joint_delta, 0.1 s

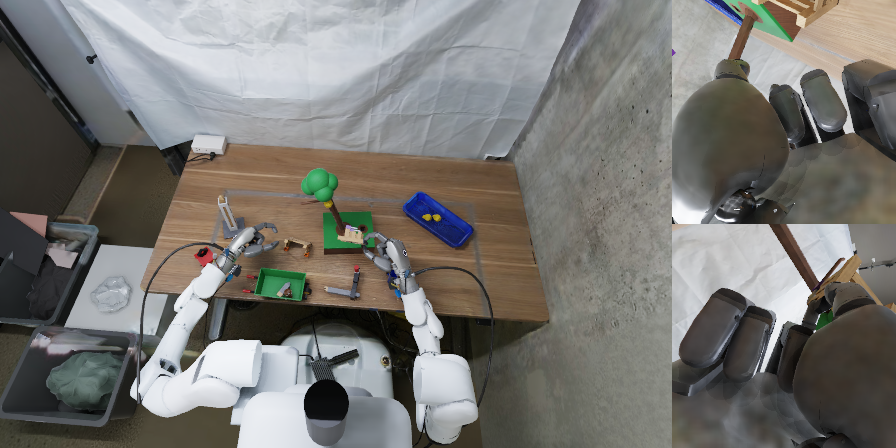R joints -72 -8 3 -91 -35 53 -6, 464 -60 207, 35 92 -18, -85 24 -47, 11, tips -25 -156 231, -24 -173 232, -7 -141 131, 15 -145 126, 32 -145 125. L joints 75 46 1 -90 -8 -31 -7, 485 245 156, 27 -87 -42, 96 28 3, 32, tips -49 140 238, -48 180 238, -17 134 146, 1 139 144, 16 149 121. Camera -128 5 1299, 51 3 -86, 8 -100 2

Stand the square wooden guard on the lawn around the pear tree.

R500500500500500500500489i500500500m500500500 L538490495429429578495502t500500500i500500500
